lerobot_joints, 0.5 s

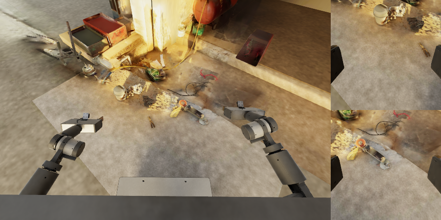R joints 111 -91 73 76 -10 -53 -158, 613 -386 574, 72 0 -70, 0 -100 0, 86. L joints -77 -91 104 -101 21 45 -21, 560 414 533, 73 4 -68, 2 -100 -4, 86. Torso joints 411. Base. Camera 150 -2 1244, 56 0 -83, 1 -100 0
{"right_j1.pos": 110.8, "right_j2.pos": -91.0, "right_j3.pos": 72.6, "right_j4.pos": 76.2, "right_j5.pos": -10.3, "right_j6.pos": -53.0, "right_j7.pos": -158.3, "right_grip.pos": 100, "left_j1.pos": -77.5, "left_j2.pos": -90.8, "left_j3.pos": 104.2, "left_j4.pos": -101.3, "left_j5.pos": 21.3, "left_j6.pos": 45.1, "left_j7.pos": -21.1, "left_grip.pos": 100, "t1.pos": 411.0, "forward.pos": 0.0, "left.pos": 0.0, "turn_left.pos": 0.0}

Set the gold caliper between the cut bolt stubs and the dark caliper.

{"right_j1.pos": 110.8, "right_j2.pos": -91.0, "right_j3.pos": 72.6, "right_j4.pos": 76.2, "right_j5.pos": -10.3, "right_j6.pos": -53.0, "right_j7.pos": -158.3, "right_grip.pos": 100, "left_j1.pos": -77.5, "left_j2.pos": -90.8, "left_j3.pos": 104.2, "left_j4.pos": -101.3, "left_j5.pos": 21.3, "left_j6.pos": 45.1, "left_j7.pos": -21.1, "left_grip.pos": 100, "t1.pos": 411.0, "forward.pos": 24.0, "left.pos": -3.6, "turn_left.pos": -2.3}
